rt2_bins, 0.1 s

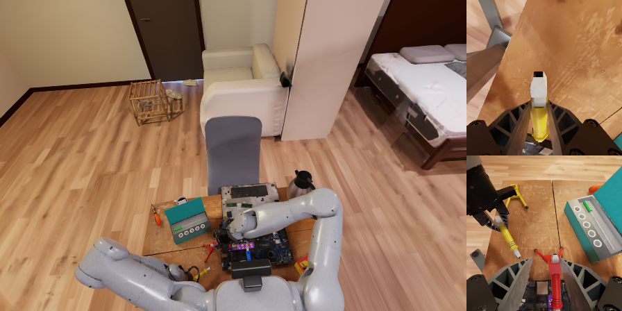R 286 133 203, 4 62 -79, 100 -2 4, 31. L 172 248 62, 16 -25 -96, 84 55 0, 18. Camera -90 41 1251, 66 -3 -75, -9 -100 -3

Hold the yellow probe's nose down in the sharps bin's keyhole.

0 126 130 132 142 128 122 156 131 131 130 134 132 141 255
